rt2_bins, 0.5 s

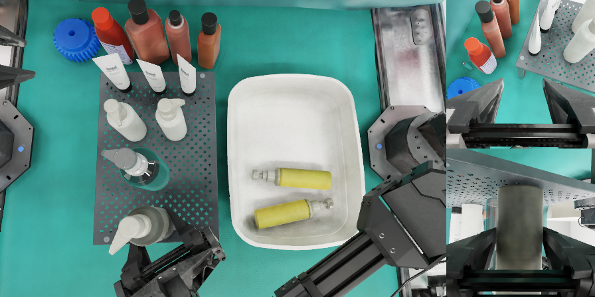R -158 75 193, 72 42 -55, -51 86 -2, 51. L 80 261 278, 26 -68 -68, -93 -36 0, 46. Camera -127 -8 691, 18 -5 -98, 0 -100 5

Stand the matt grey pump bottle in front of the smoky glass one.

0 128 128 128 128 128 128 214 128 128 128 128 128 128 74
